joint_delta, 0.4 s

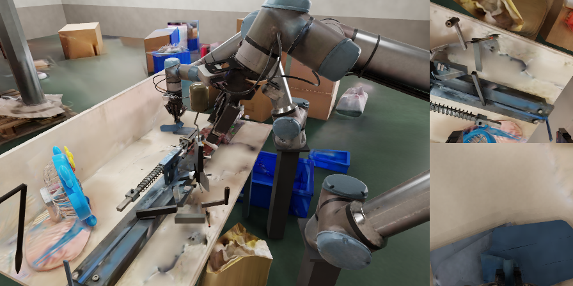R joints 67 -66 101 -124 -89 -269, 592 -415 62, -2 1 -100, 92 -40 -2, 10. L joints 71 -126 112 -103 -82 -16, 376 361 414, 47 -1 -88, 0 100 -1, 87. Camera 350 918 717, 2 -86 -51, -100 -3 1

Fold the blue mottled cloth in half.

R499443539466500486490 L500500500500500500501
